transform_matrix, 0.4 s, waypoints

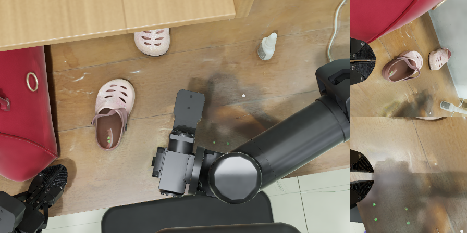R 223 18 49, 5 -1 -100, -34 -94 -1, 13. L 241 246 88, 62 -48 -62, -62 -79 0, 0. Camera 160 30 1069, 16 -2 -99, -15 -99 0
right matrix: 0.939 -0.340 0.048 0.223 -0.340 -0.940 -0.009 0.018 0.048 -0.008 -0.999 0.049; gripper: 0.013
left matrix: 0.484 -0.616 0.621 0.241 -0.381 -0.787 -0.484 0.246 0.788 -0.003 -0.616 0.088; gripper: 0.000

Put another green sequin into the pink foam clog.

right matrix: 0.942 -0.334 0.043 0.188 -0.333 -0.943 -0.017 -0.036 0.046 0.002 -0.999 0.039; gripper: 0.018
left matrix: 0.483 -0.617 0.621 0.241 -0.380 -0.787 -0.486 0.246 0.789 -0.001 -0.615 0.088
